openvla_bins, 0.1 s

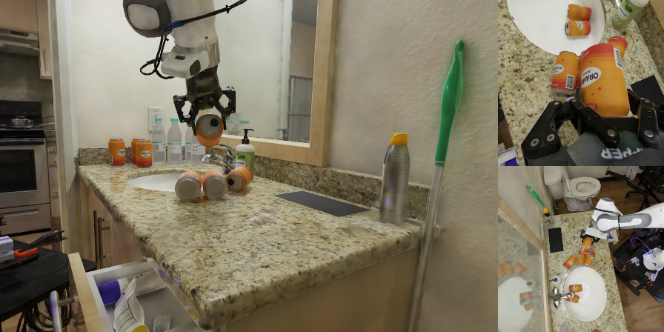R -97 -91 757, 4 75 66, 96 -21 19, 65. Camera 211, 3 -99 -15

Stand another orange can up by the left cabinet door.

122 133 148 116 106 112 78
